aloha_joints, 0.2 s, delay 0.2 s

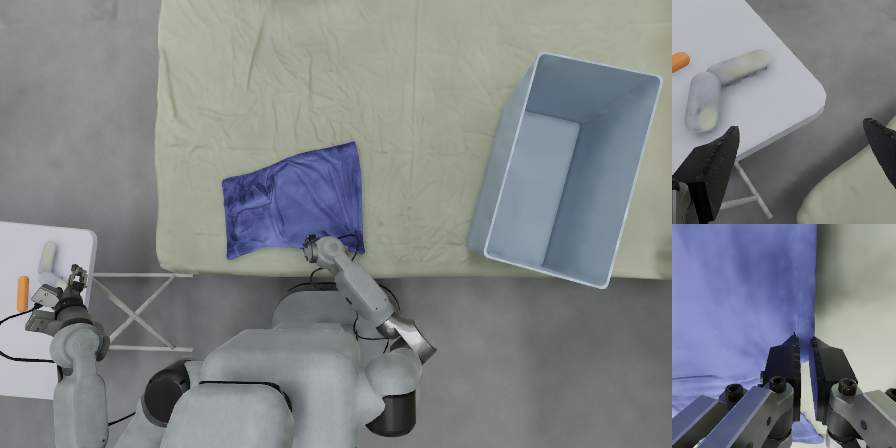R joints -63 78 -9 99 130 35 67, 271 80 499, 2 46 -89, -100 0 -2, 9. L joints 150 -54 -111 -134 -110 21 -48, 196 669 892, 43 64 -63, 83 -56 -1, 73. Camera 296 -189 1820, 4 11 -99, 0 -99 -11
[2.617, -0.946, -1.936, -2.335, -1.928, 0.359, -0.840, 0.73, -1.107, 1.354, -0.157, 1.732, 2.268, 0.614, 1.176, 0.09]

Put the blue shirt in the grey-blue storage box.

[2.617, -0.946, -1.936, -2.335, -1.928, 0.359, -0.840, 0.73, -1.036, 1.255, -0.094, 1.951, 2.253, 0.654, 1.284, 0.00]
